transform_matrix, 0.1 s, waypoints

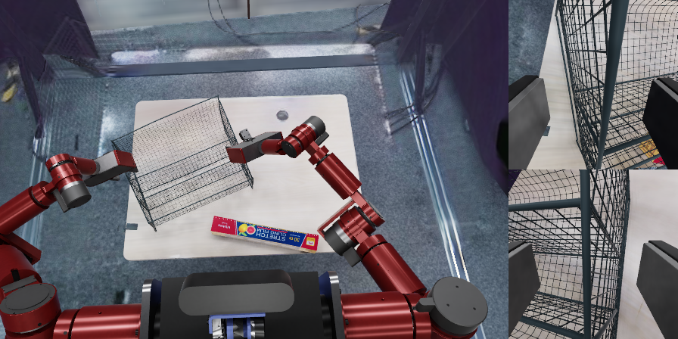R 528 7 154, 38 52 -77, 49 -82 -31, 57. L 450 354 178, 27 -24 -93, 25 -92 31, 55. Camera 6 -28 1291, 36 -1 -93, -4 -100 -1
right matrix: 0.787 0.486 0.380 0.528 0.254 -0.817 0.517 0.007 0.562 -0.311 -0.767 0.154; gripper: 0.057
left matrix: 0.931 0.247 0.269 0.450 0.313 -0.918 -0.243 0.354 0.187 0.310 -0.932 0.178; gripper: 0.055

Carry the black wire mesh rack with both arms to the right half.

right matrix: 0.785 0.489 0.381 0.527 0.256 -0.815 0.519 0.006 0.565 -0.310 -0.765 0.155; gripper: 0.049
left matrix: 0.931 0.245 0.269 0.450 0.312 -0.918 -0.244 0.354 0.187 0.311 -0.932 0.178; gripper: 0.048
